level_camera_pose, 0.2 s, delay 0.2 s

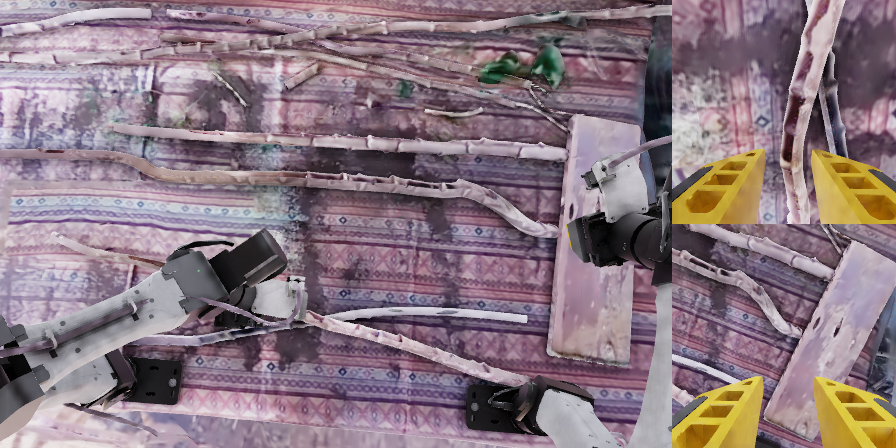R 351 821 181, -10 93 36, 96 -1 29, 35. L -123 994 97, 23 97 -1, -9 1 -100, 32. Camera 1045, 0 98 22, 100 0 0
R588705295490593536596499529035 L469749274523597499491501400032

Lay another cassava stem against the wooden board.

R588705295490593536596500529035 L468754274520598498492499400031
